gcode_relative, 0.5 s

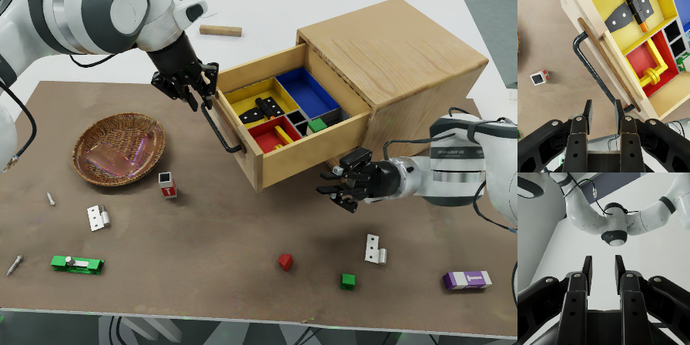R 355 -111 324, -36 85 38, -56 13 -82, 25. L 517 140 358, 5 -26 -97, -6 -97 25, 30. Camera -2 -3 862, 57 3 -82, 5 -100 0

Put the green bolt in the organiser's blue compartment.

T1 G91 G1 X0.0 Y0.0 Z0.0 A0.0 B0.0 C0.0 S24.8
T2 G91 G1 X-22.6 Y55.0 Z-19.1 A-0.7 B-2.5 C-9.9 S35.1
